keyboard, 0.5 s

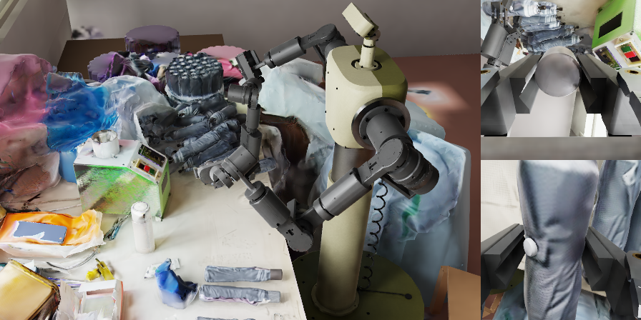R 27 1237 1722, -7 99 8, -51 -10 86, 47. L -93 993 1415, -15 50 85, -95 17 -27, 31. Camera 1315, 0 56 83, 100 0 0

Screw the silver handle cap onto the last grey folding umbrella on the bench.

R> a72 r56 s71 k12 q33 j10 x44 L> f1 w2 k1 e1 x31
